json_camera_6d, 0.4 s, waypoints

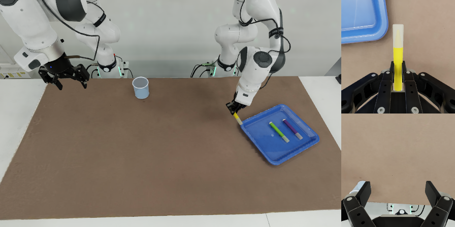R -365 -98 730, 0 52 86, -100 6 -4, 88. L 323 -8 985, -4 56 83, -94 27 -22, 16. Camera 875, 2 -58 -81
{"right": {"position": [-0.365, -0.098, 0.730], "rotation": [0.071, 0.853, -0.517, -0.997, 0.061, -0.035], "gripper": 0.088}, "left": {"position": [0.323, -0.008, 0.985], "rotation": [0.348, 0.786, -0.510, -0.937, 0.271, -0.221], "gripper": 0.016}}

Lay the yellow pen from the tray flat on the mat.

{"right": {"position": [-0.365, -0.098, 0.730], "rotation": [0.071, 0.853, -0.517, -0.997, 0.061, -0.035], "gripper": 0.088}, "left": {"position": [0.176, -0.111, 1.054], "rotation": [0.224, 0.795, -0.563, -0.974, 0.173, -0.145], "gripper": 0.001}}
